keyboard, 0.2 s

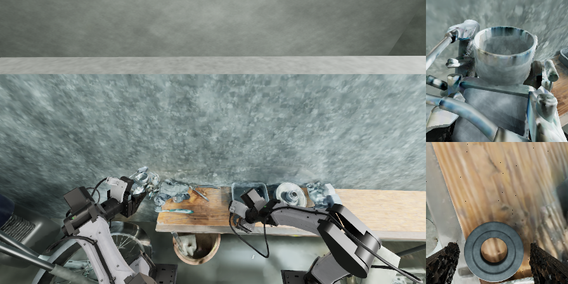R 106 855 306, -40 90 16, 38 0 93, 65. L -297 620 329, 42 49 76, 89 -4 -46, 54. Camera 869, -2 73 69, 100 2 0

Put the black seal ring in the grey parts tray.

R> a1 r1 s1 x1 L> x40
